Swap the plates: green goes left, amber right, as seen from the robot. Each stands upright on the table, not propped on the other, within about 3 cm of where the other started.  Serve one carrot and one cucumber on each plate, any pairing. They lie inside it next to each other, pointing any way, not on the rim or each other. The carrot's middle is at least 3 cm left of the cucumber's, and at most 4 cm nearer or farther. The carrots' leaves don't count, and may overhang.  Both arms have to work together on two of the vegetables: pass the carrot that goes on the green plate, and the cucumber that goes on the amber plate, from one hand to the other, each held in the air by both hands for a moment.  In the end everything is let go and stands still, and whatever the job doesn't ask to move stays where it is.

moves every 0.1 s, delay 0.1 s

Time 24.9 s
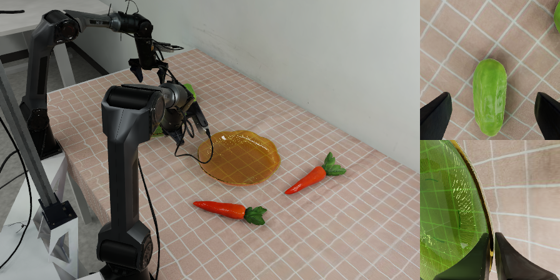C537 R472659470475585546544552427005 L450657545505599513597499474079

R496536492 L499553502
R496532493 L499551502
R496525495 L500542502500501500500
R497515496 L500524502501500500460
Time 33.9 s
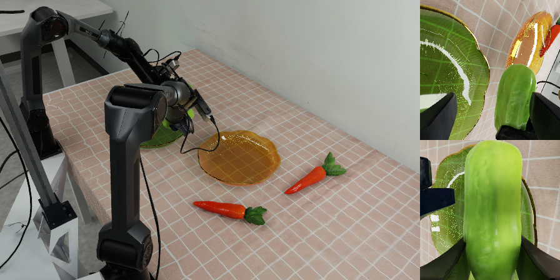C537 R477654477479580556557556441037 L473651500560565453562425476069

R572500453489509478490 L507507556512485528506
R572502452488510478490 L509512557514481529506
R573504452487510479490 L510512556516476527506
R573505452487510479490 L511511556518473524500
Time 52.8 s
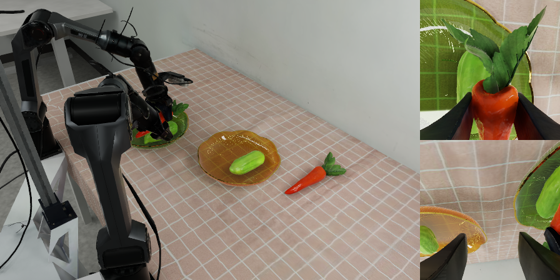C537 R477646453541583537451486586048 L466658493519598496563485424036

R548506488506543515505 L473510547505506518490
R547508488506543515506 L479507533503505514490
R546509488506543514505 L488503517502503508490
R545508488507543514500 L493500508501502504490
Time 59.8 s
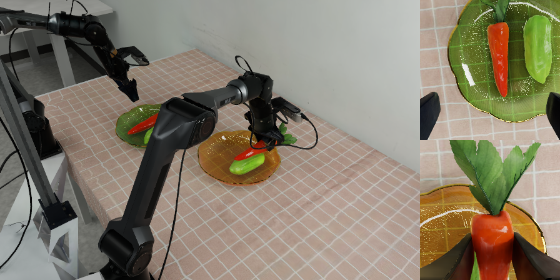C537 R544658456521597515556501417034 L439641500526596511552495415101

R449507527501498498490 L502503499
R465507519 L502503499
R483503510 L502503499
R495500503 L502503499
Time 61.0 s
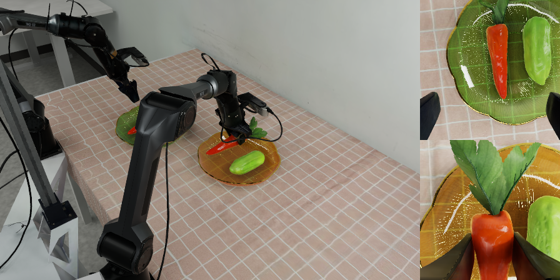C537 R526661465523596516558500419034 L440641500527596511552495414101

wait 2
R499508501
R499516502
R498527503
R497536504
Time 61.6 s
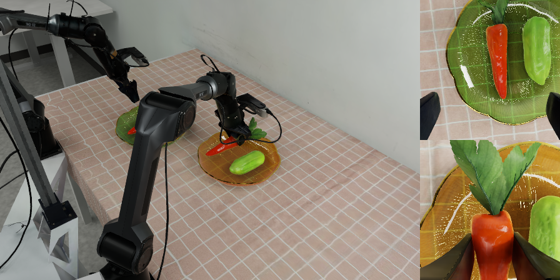C537 R526662465523596517558500419034 L440641500527596511551495414101

R498534502
R499528501
R500517500
R501509500
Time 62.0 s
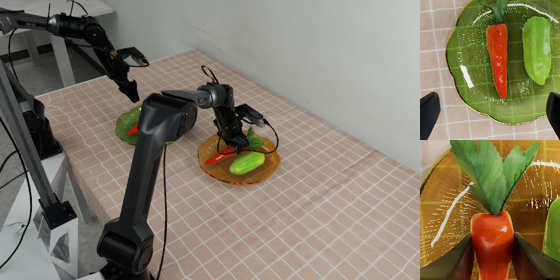C537 R525671466523596517558500419034 L440641500527596511551495414101

R500506500500500501519
R500506500499500501519
R500506499499499501515
R500506499
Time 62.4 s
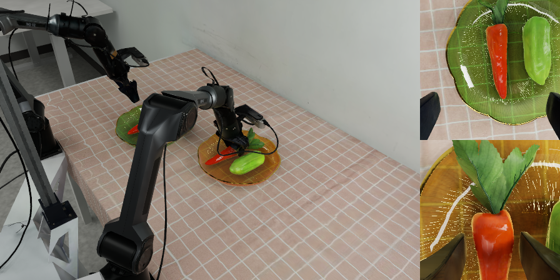C537 R525672466523596517558501419051 L440642500527596511551495414101

R500506499
R499505499
R499505499
R498498498
R497491497
R493473493
R490456489
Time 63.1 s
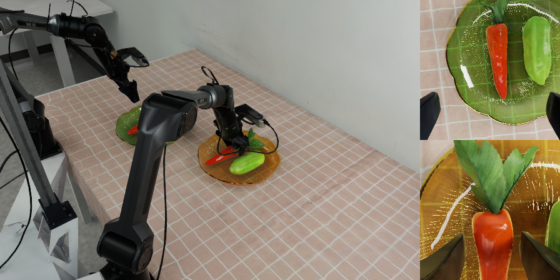C537 R525670466524596518559500419051 L440642500527596511551495414101

R484447476499496501524
R477445466501493501524
R474451459502490500532
R473458457502490500521
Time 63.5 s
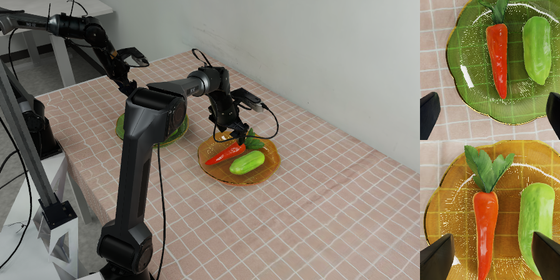C537 R521652458524595520562501422078 L440642500527596511551495414101

R479471466501492500517
R485481476501495500508
R492492486
R496499492
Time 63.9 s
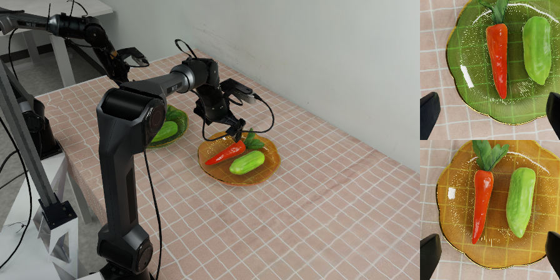C537 R514641449525593526569502427100 L440642500527596511551495414101

R498502496
R498503497498499503500
R498503497
R499503497
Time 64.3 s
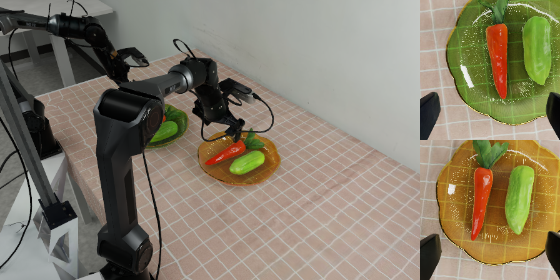C537 R514640448524594526570502428100 L440642500527596511551495414101

R500502498
R501502499
R501502499
R501502498
R501502499
R501502499
R501502499
R500502498
R501502499
hold
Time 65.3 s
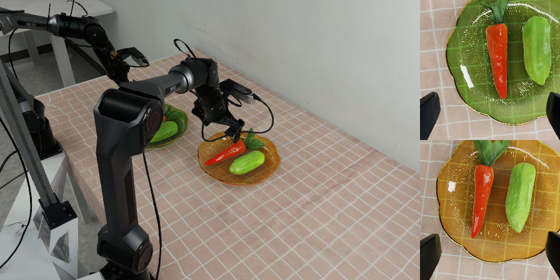C537 R513640447523594525570502428100 L440642500527596511551495414101

hold
hold
hold
hold
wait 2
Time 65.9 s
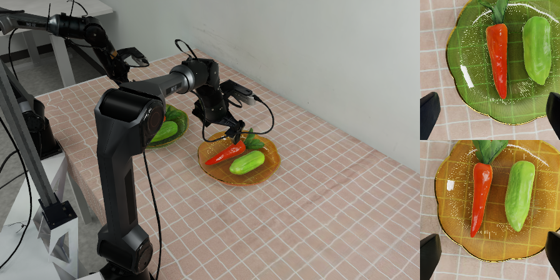C537 R514641447522594525570502428100 L440642500527596511551495414101

hold
hold
hold
hold
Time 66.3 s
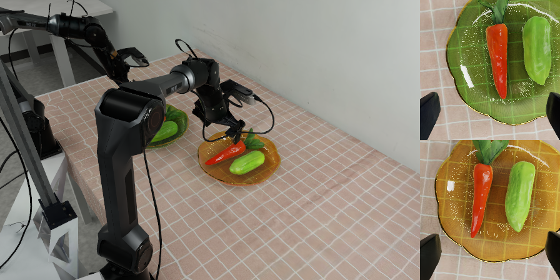C537 R514641447522594525570502428100 L440642500527596511551495414101

hold
hold
hold
hold
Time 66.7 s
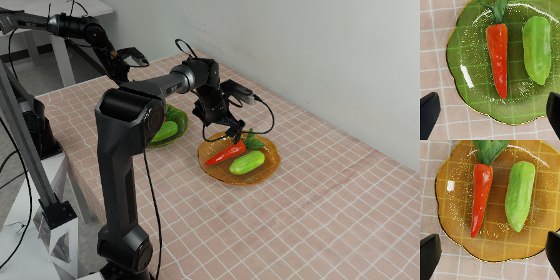C537 R514641447522594525570502428100 L440642500527596511551495414101

done
